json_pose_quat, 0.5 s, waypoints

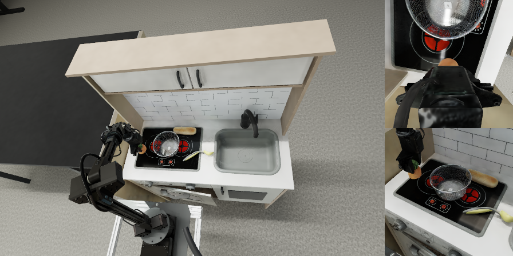R 275 119 74, 1 0 -100, -99 -15 -1, 32. Camera -10 -252 766, 45 20 -87, 7 -98 -19
{"arm": {"position": [0.275, 0.119, 0.074], "rotation": [0.004, -0.760, 0.650, -0.002], "gripper": 0.032}}

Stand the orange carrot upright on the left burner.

{"arm": {"position": [0.300, 0.100, 0.053], "rotation": [-0.009, -0.710, 0.704, 0.004], "gripper": 0.019}}
